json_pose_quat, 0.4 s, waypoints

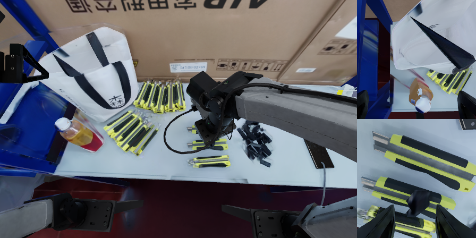R 248 -84 64, 2 2 -100, 47 -88 -1, 46. L 280 353 308, 45 -2 -89, 0 -100 2, 98. Camera 65 0 556, 44 4 -90, 5 -100 -2
{"right": {"position": [0.248, -0.084, 0.064], "rotation": [0.006, -0.970, -0.241, -0.010], "gripper": 0.046}, "left": {"position": [0.280, 0.353, 0.308], "rotation": [0.009, 0.973, 0.002, 0.233], "gripper": 0.098}}

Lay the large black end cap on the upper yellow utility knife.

{"right": {"position": [0.359, -0.118, 0.087], "rotation": [0.011, -0.987, -0.056, -0.150], "gripper": 0.065}, "left": {"position": [0.279, 0.353, 0.308]}}
